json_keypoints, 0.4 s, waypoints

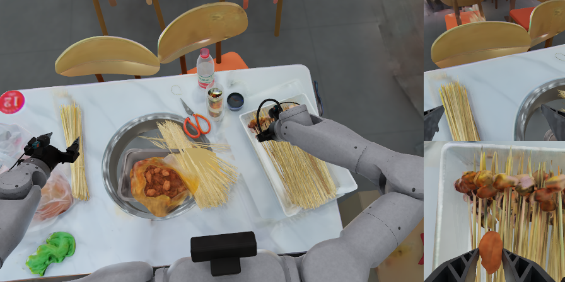R 457 -206 111, 29 11 -95, 30 -95 -2, 17. L 457 430 233, 79 -20 -58, -25 -97 -2, 83. Camera 9 17 1285, 35 -2 -94, -10 -100 -1
{"right": {"points": [421.6, -220.0, 224.9, 451.3, -188.7, 111.4, 462.4, -224.3, 110.6]}, "left": {"points": [361.9, 453.8, 302.1, 443.8, 380.6, 231.7, 470.0, 479.7, 233.6]}}

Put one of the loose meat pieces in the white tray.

{"right": {"points": [434.4, -253.0, 209.3, 466.1, -224.1, 96.0, 475.7, -255.9, 95.4]}, "left": {"points": [361.9, 453.8, 302.1, 443.8, 380.5, 231.7, 470.0, 479.7, 233.6]}}
